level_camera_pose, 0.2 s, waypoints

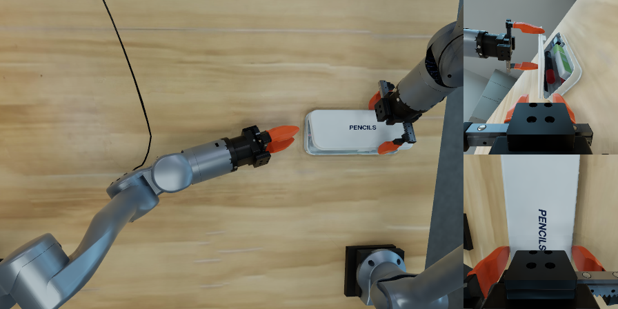R 366 681 -33, -1 89 -46, 0 46 89, 89. L 189 677 -46, 95 19 25, -2 83 -56, 32. Camera 734, 11 99 -12, 99 -11 0
R591670242499589454500546589089 L547669238595519525498583444032

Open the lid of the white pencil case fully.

R591670242499589454500546589078 L552670238595519526499584445032
